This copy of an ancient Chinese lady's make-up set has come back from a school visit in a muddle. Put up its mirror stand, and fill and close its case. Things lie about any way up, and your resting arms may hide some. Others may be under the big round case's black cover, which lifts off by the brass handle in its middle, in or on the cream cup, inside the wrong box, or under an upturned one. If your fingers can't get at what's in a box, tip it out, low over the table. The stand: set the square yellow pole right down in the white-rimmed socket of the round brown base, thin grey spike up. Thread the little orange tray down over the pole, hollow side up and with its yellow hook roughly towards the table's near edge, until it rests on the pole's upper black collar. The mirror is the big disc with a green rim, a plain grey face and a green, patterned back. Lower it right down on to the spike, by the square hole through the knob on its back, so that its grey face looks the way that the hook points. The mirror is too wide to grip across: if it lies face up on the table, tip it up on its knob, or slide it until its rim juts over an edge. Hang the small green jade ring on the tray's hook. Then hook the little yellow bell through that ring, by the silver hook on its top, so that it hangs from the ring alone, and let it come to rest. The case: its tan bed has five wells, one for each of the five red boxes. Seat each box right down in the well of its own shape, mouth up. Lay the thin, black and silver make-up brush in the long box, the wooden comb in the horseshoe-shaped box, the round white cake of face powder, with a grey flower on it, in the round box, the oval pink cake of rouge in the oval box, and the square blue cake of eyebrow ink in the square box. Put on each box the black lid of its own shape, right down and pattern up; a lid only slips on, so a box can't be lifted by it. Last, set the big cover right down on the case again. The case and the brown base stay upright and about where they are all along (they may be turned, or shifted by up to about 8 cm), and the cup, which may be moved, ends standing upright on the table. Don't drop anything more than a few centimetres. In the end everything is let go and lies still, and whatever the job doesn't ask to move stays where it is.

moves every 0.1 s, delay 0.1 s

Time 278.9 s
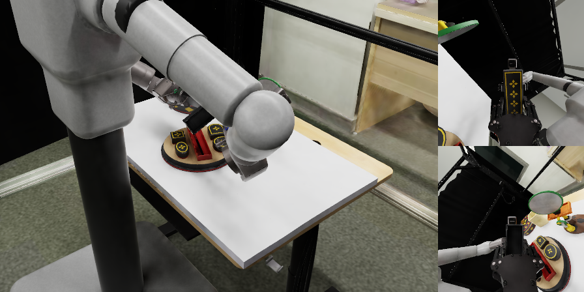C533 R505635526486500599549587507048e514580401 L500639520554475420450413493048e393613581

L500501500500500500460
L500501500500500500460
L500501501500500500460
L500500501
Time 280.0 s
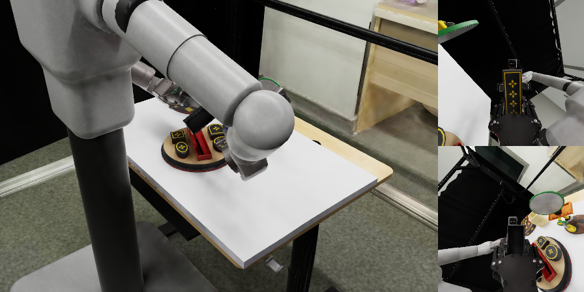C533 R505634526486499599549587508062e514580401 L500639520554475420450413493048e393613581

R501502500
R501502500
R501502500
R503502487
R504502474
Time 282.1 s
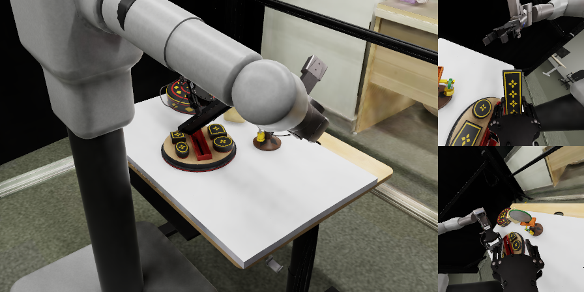C533 R530636518482536591575565489062e515566396 L492654530525540412426449456048e399597597

L495507506517508496490
L495508505518508495490
L496508505518508495490
L495507505517508495490
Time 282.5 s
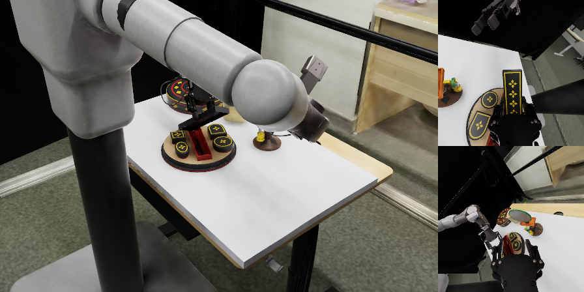C533 R530636518482537591575565489062e515566396 L490658533518561423418466453048e401592600

L495507506517508495490
L495507505517508496490
L495507505517508496490
L496507505517508495490
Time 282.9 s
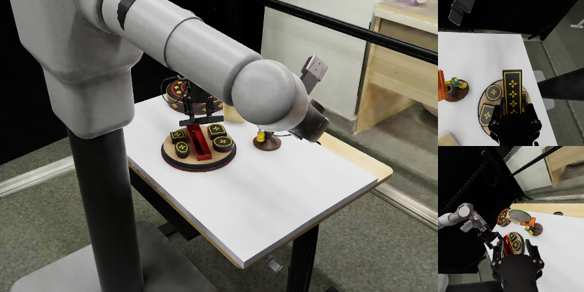C533 R530636518482537591575565489062e515566396 L488662536515578439412483456048e403588602

L495507504516508495490
L495508503516509496490
L495508503517509496490
L496507503517508495490
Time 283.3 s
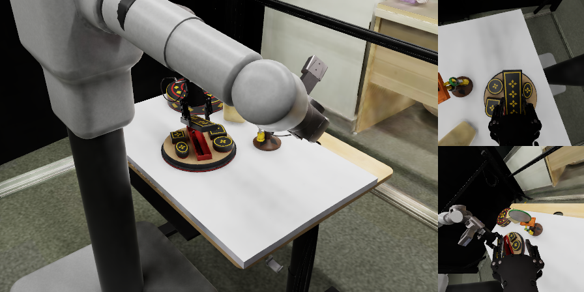C533 R530636518482537591575565489062e515566396 L486666540515590459407499464048e406585603

L495508503517508496490
L495508502517509496490
L497509500510506497490
L498510497504503499490
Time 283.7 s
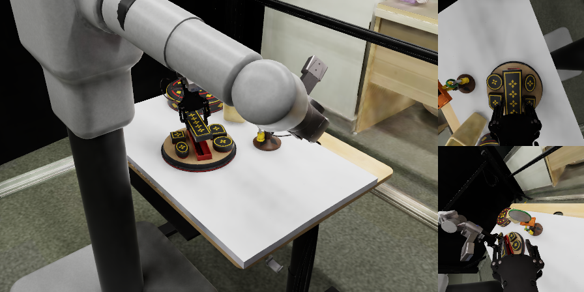C533 R530636518482537591575565489062e515566396 L485669541517596478404511474048e409583603

L500510500503502499490
L499509499
L499508499501501500490e499507497
L499508498
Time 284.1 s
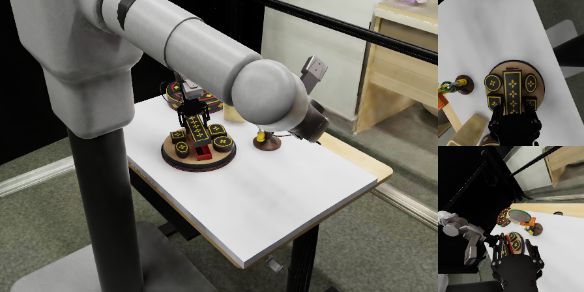C533 R530636518482537591575565489062e515566396 L485673542518597481404513476048e410584602

L499507497501501500490
L500506499
L500504498
L500502499
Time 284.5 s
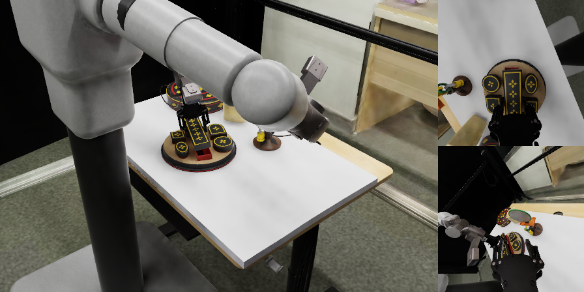C533 R530636518482537591575565489062e515566396 L485675542517597482404513477048e411586601

L500501498
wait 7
L500502500
L500504500
L500505500501501500490
L499505499
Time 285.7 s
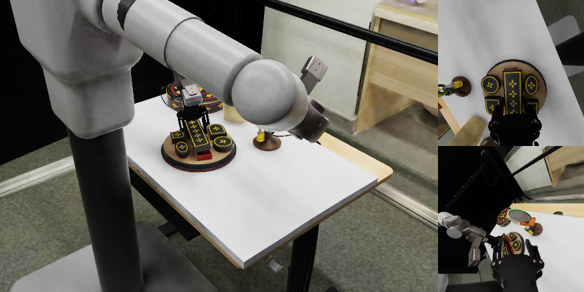C533 R530636518482537591575565489062e515566396 L485676542518597482403513478048e411586601

L499504499
L500505500
L502503499
L504501497
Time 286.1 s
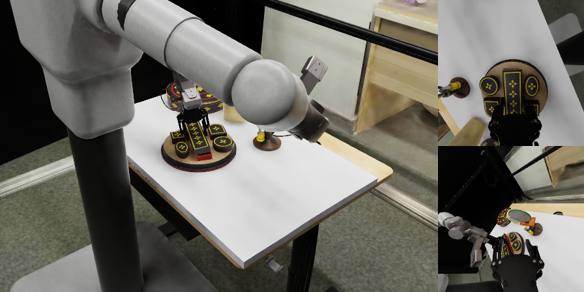C533 R530636518482537591575565489062e515566396 L485678542518597482403513478048e412587600

L506500496
L506500496
L503500498
L502499499
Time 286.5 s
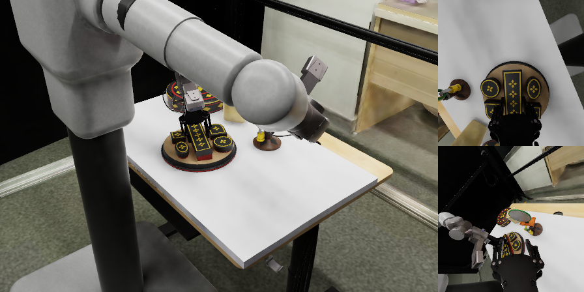C533 R530636518482537591575565489062e515566396 L486679540517597483403513478048e413588599

L502500499
hold
L502501499500500503490
L502502499500500506490
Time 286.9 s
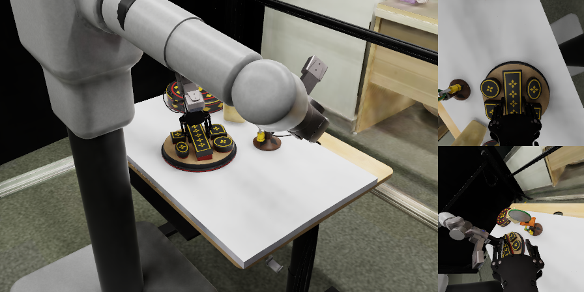C533 R530636518482537591575565489062e515566396 L486679540515597483403511478048e415588599

L503502499500500507490
L502503499501500507490
L502503499501500505490
L502503499500500503490
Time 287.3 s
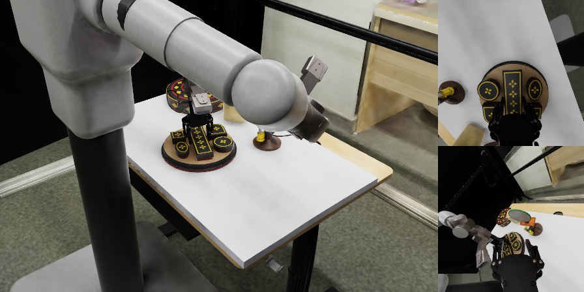C533 R530636518482537591575565489062e515566396 L487681540506598484403502478048e420587597

hold
hold
hold
hold
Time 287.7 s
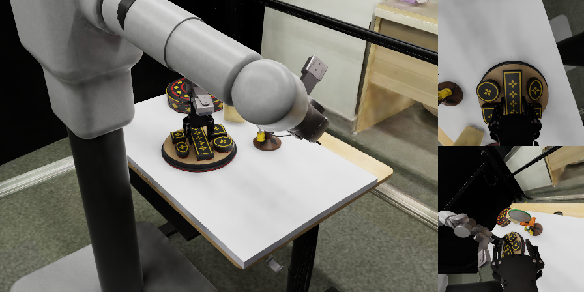C533 R530636518482537591575565489062e515566396 L487681540504599483403501478048e421587596

L501500499500501500514
L501500499500501500507
hold
hold
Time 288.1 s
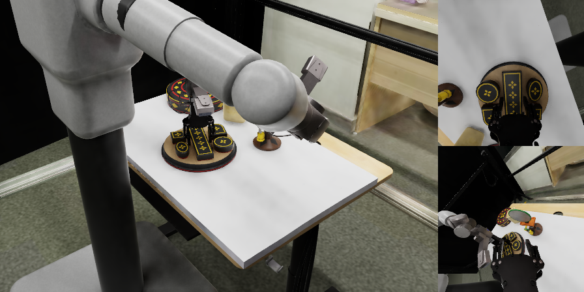C533 R530636518482537591575565489062e515566396 L487681540504598483402500478055e422587596

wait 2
L500490501
L500481501
L501486500
L501495500
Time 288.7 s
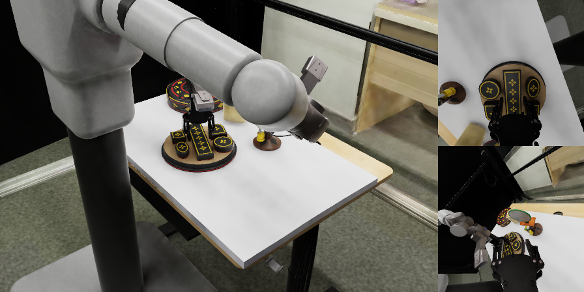C533 R530636518482537591575565489062e515566396 L487677540505599483402501479055e422586597

hold
hold
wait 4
L499497515499493498479
L498495530498487497479
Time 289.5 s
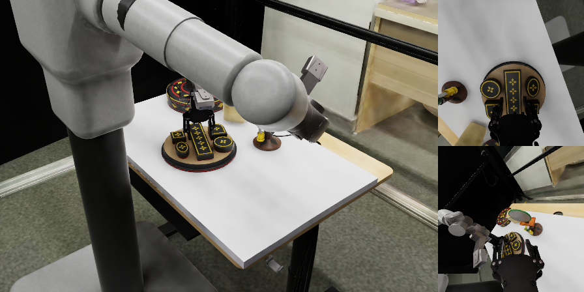C533 R530636518482537591575565489062e515566396 L487676542506598483403502475047e419585598

L497497529498488498487
L498497527498489498500
L498495531498488497500
L498496532499488497500
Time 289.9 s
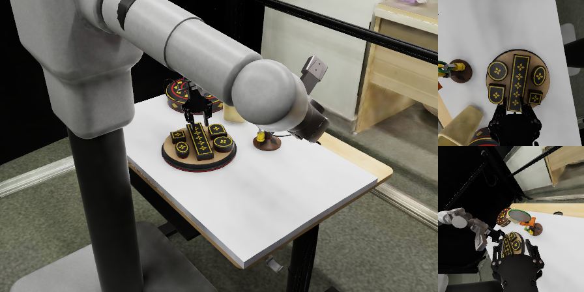C533 R530636518482537591575565489062e515566396 L487674555513597482409504458035e409584602

L497496530498488497500
L497496532498487497500
L498496531499488498500
L498496530498488498500
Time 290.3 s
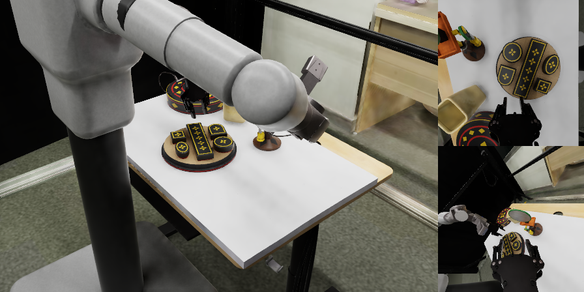C533 R530636518482537591575565489062e515566396 L486672568520596483418507443035e399583604

L498496534498487497500
L497497534499488497500
L497496532498488497500
L498496534498487497500
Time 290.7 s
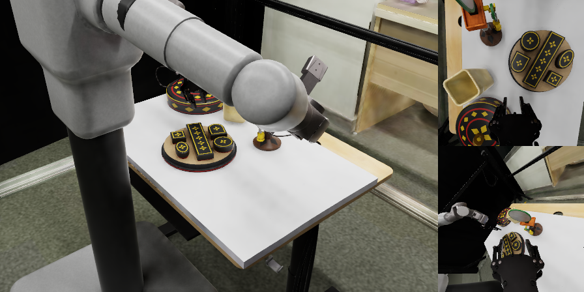C533 R530636518482537591575565489062e515566396 L486669580527595484430508429035e391583605

L498497533499488498500
L497497532498488498500e484504497
L498496535498487497500e484504496
L497497533499488497500
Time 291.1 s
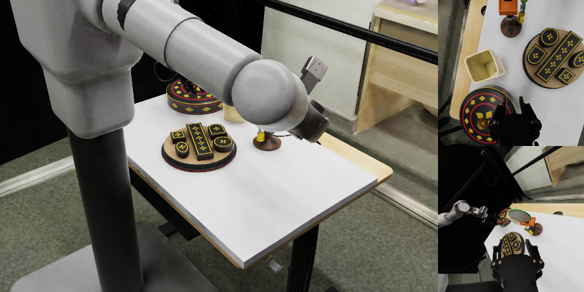C533 R530636518482537591575565489062e515566396 L485667594533593487444508417035e385583605

L497497532499487497500
L497496534498484497500
L497498526498488498500
L497499523498488498500
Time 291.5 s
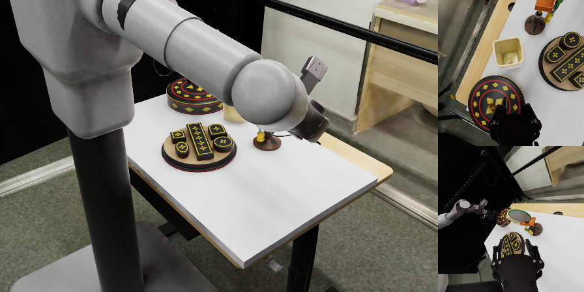C533 R530636518482537591575565489062e515566396 L485665606539592491461508408035e380583604

L498498525498484497500
L497498528498482496500
L497499523498483496500
L496501514499489499500
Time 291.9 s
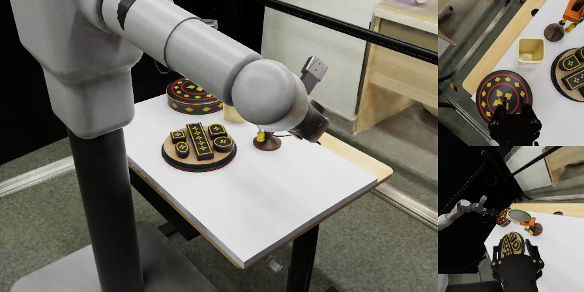C533 R530636518482537591575565489062e515566396 L485663616546589499484507401035e377584602

L497501511498489499500
L499500512498487497500
L498501509498490497500
L498501506498490498500
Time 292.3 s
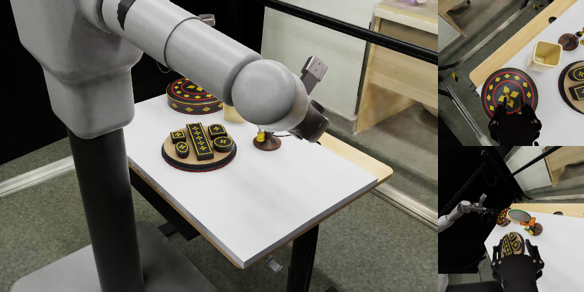C533 R530636518482537591575565489062e515566396 L484663621549587504500504400035e375587601

L499500506498489498500
L500501504498490498500
L500502502499493498500
L500501503499492498500
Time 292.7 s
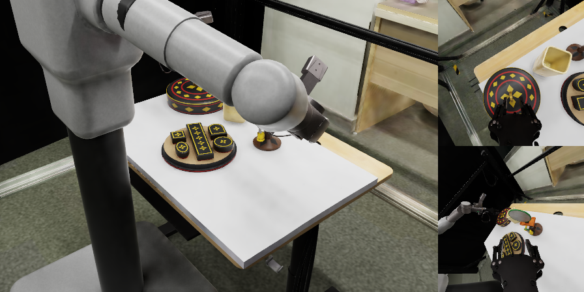C533 R530636518482537591575565489062e515566396 L484663624550586509514502401035e374590599

L500500504498488497500
L500501503498489497500
L500502500498495499500
L500502499
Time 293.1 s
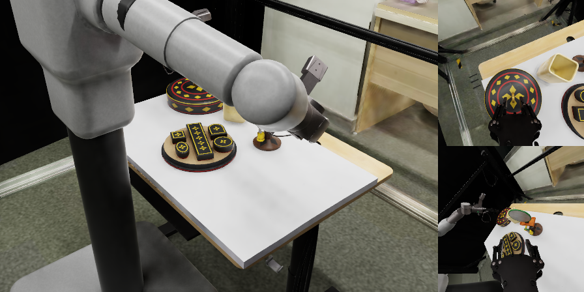C533 R530636518482537591575565489062e515566396 L484662625551585514527500404035e373593597

hold
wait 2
L500509500
L500515500
L498516499
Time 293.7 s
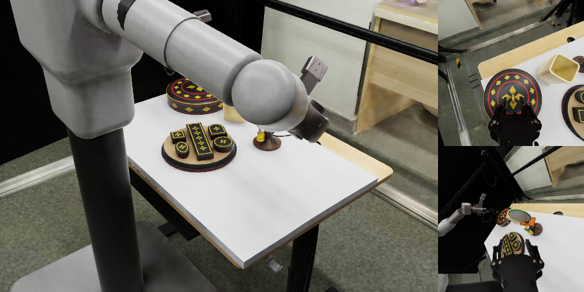C533 R530636518482537591575565489062e515566396 L484665626552585514527499404035e373594596

L498514498
L499512499
L499511499
L499510499
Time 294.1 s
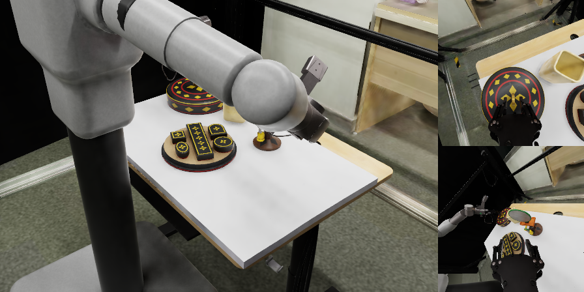C533 R530636518482537591575565489062e515566396 L484669625551585514527499404035e374595596

L499509499
L499508498
L499507499500500500477
L500506499500500500477
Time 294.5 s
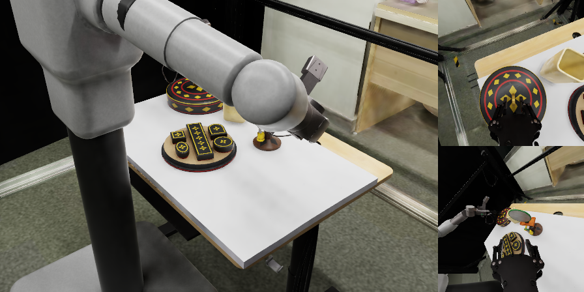C533 R530636518482537591575565489062e515566396 L484671625552585514527499404026e374595595

L500504500500500501475
L500503499500500500486
L500501500501500500493
L500501500501500500493
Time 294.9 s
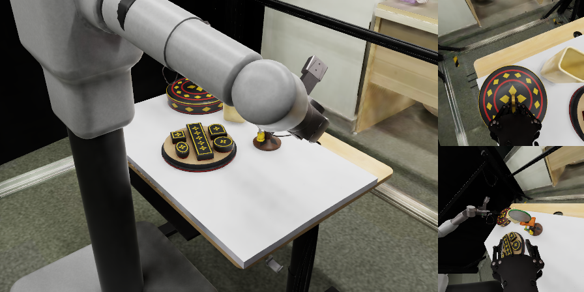C533 R530636518482537591575565489062e515566396 L484672625551585514527499404008e375596595

L500501500500500500493
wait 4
L500487499
L500472499
L502455500501504499493
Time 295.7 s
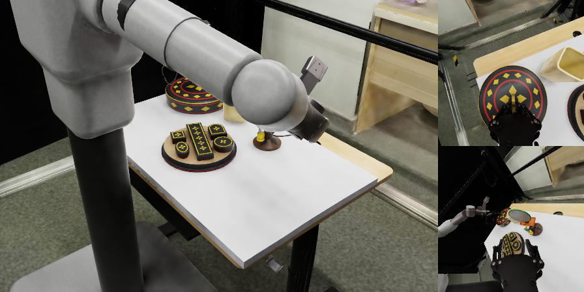C533 R530636518482537591575565489062e515566396 L483669624550586513527498404008e374594596

L503447500502508499493
L504440499502510499493
L504437498501510498493
L504437490502509498493
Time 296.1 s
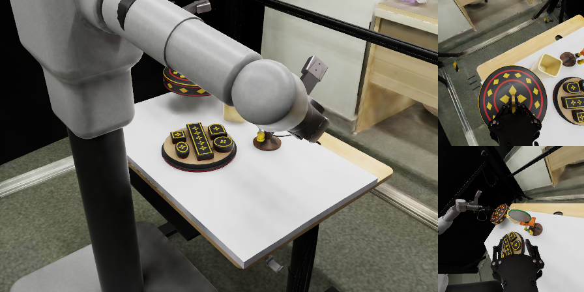C533 R530636518482537591575565489062e515566396 L483648622552586506514498401008e371586600

L504440481502509499493
L505457471501509498493e498480507
L505471471502507498493e497484505
L501481470502506500493
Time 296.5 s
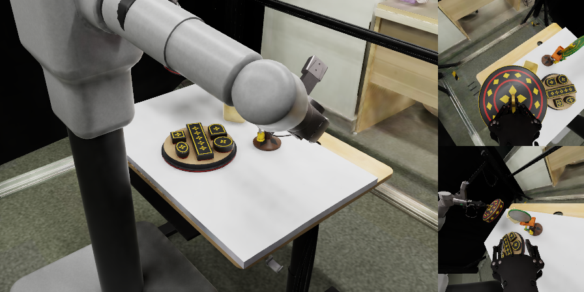C533 R530636518482537591575565489062e515566396 L484631612552585501504499400008e370579603

L502486479501504499493
L503492478501504499493
L502497470501505500493e501493503
L503498460500507499493e502492504
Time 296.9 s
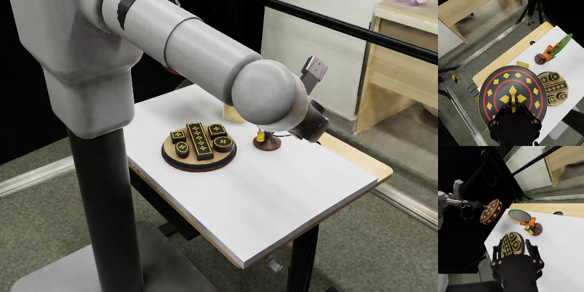C533 R530636518482537591575565489062e515566396 L485628601552585497497499400008e370578603

L502497476501505499493
L502497476500505499493
L503497469501506500493
L502498460500507500493e509498503
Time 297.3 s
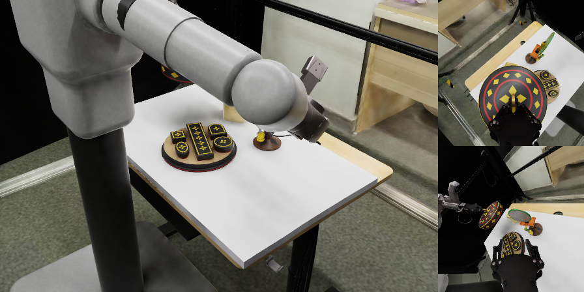C533 R530636518482537591575565489062e515566396 L485628590552585494490500401008e372577604

L502499472500505499493e505492504
L502498476501504499493
L502497471501505499493
L503497460500507499493
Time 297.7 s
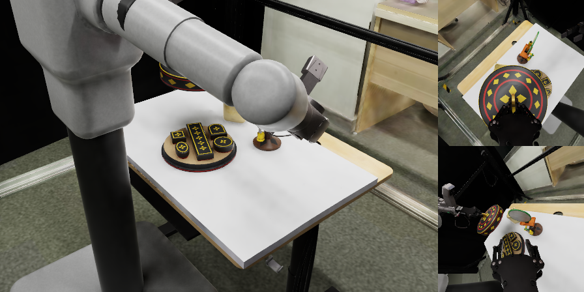C533 R530636518482537591575565489062e515566396 L486628577552585491483499401008e375576605

L501499472500505500493e511495504
L501499472500505500493e512491506
L502497471502505499493
L503497462500507499493
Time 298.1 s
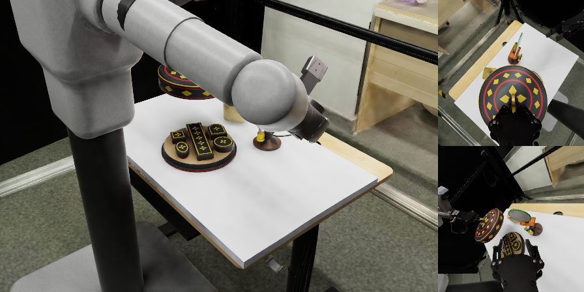C533 R530636518482537591575565489062e515566396 L486628565551585488477500403008e380577606

L503498472500505499493
L502505476500505499493e513496503
L502513472500507499493e515496503
L500515470501507500493
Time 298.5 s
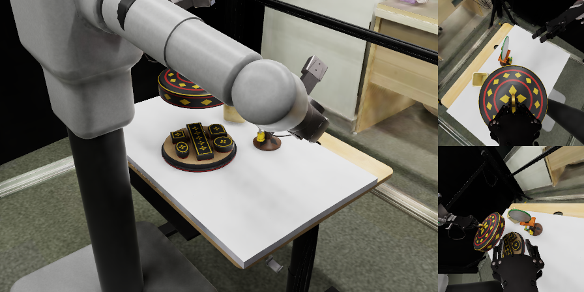C533 R530636518482537591575565489062e515566396 L487631554550585483469499405008e386579606

L500520474500508500493
L501526477499509500493
L499521486499505501493e508496502
L499519490500506500493e507491503
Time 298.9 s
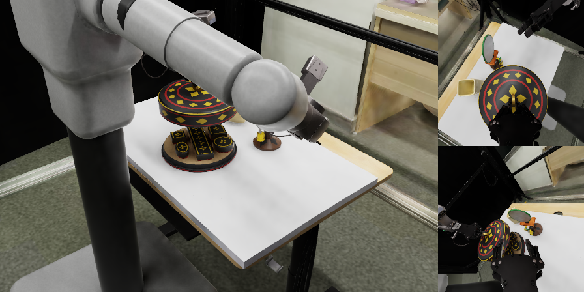C533 R530636518482537591575565489062e515566396 L486640545548585477459498409008e390580606

L501522494501509499493
L499525495500509501493
L500521496500508501493
L501512499500505499493
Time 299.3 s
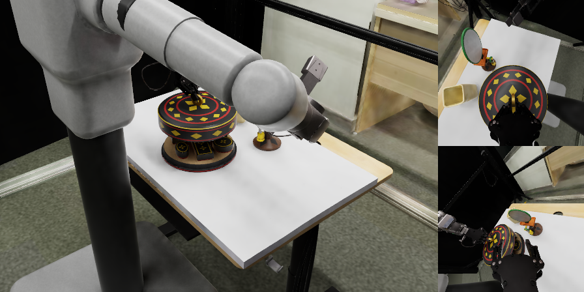C533 R530636518482537591575565489062e515566396 L486649542544585472448499415008e392579607

L501510499500505499493
L501510499500506500493
L501508500501505500493
L502506500500505499493
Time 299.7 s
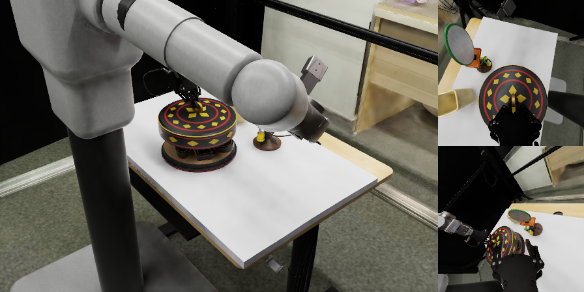C533 R530636518482537591575565489062e515566396 L486653542542585469442499419008e393578607

L502505499500506499493
L501506500500506500493
L502503499500504499493
L502503500501504499493
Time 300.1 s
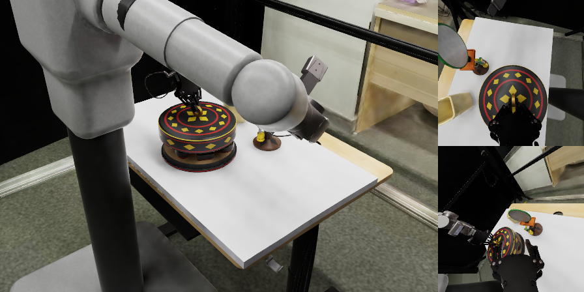C533 R530636518482537591575565489062e515566396 L486656542540585465436499423008e395577607

L501504499500506499493
L502504499500506499493
L502502500
L502499499
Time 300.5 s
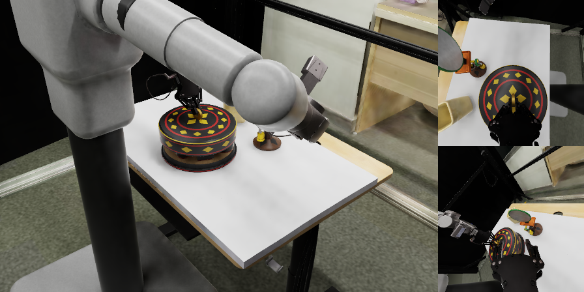C533 R530636518482537591575565489062e515566396 L486658542538585463431499428008e396576607

L502498499
L502497500
L502497500
L501498499
hold
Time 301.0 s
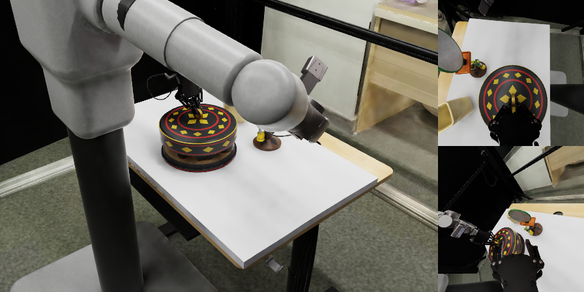C533 R530636518482537591575565489062e515566396 L486658541538585463430500428008e396576607

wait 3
L500507500
L500515500
L498520500
L498518500
L498514500
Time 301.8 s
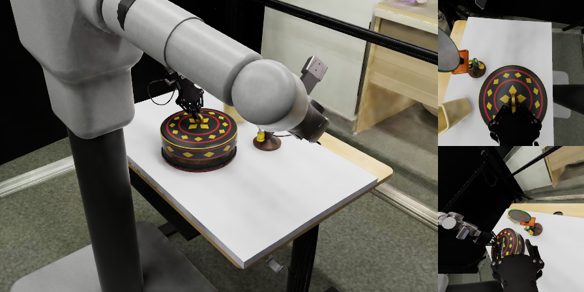C533 R530636518482537591575565489062e515566396 L487663541538585463430500428008e397578607

L499512500
L499510500
L499509500
L499508500
